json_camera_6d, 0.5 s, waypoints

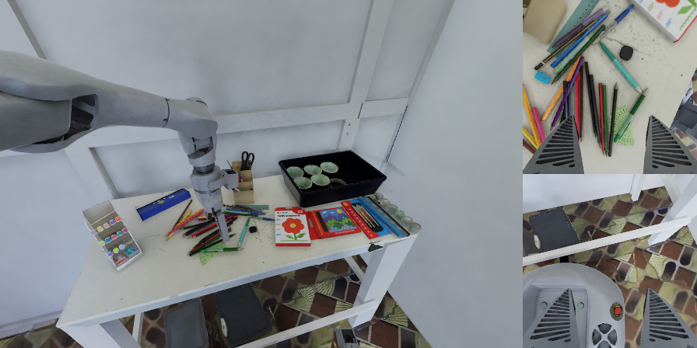R 241 636 697, -2 62 78, 100 0 2, 119. L -153 186 727, 3 84 54, 59 43 -69, 119. Base. Camera 646, -1 -81 -59
{"right": {"position": [0.241, 0.636, 0.697], "rotation": [-0.012, -0.781, 0.624, 1.000, 0.001, 0.020], "gripper": 0.119}, "left": {"position": [-0.153, 0.186, 0.727], "rotation": [0.809, -0.336, 0.482, 0.587, 0.426, -0.688], "gripper": 0.119}, "base": [0.000, 0.000, 0.000]}

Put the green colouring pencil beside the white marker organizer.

{"right": {"position": [0.241, 0.636, 0.697], "rotation": [-0.012, -0.781, 0.624, 1.000, 0.001, 0.020], "gripper": 0.119}, "left": {"position": [-0.104, 0.161, 0.765], "rotation": [0.785, -0.396, 0.476, 0.618, 0.459, -0.638], "gripper": 0.119}, "base": [0.000, 0.000, 0.000]}
